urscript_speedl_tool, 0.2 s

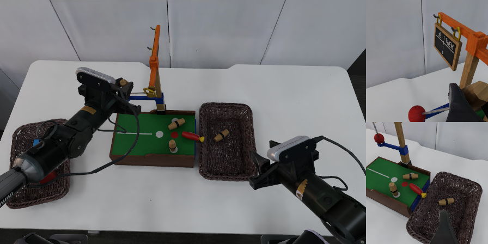R 195 565 233, -36 53 77, 91 1 42, 49. L -150 547 411, 37 31 88, 92 0 -39, 23. Camera 884, 1 88 48, 100 -1 0

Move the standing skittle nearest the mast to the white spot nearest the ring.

speedl(in_tool([0.000, 0.000, 0.000, 0.00, 0.00, 0.00]), a=5) # right
rq_move(127) # right
speedl(in_tool([-0.236, 0.036, 0.057, -0.07, -0.53, 0.10]), a=5) # left
rq_move(255) # left
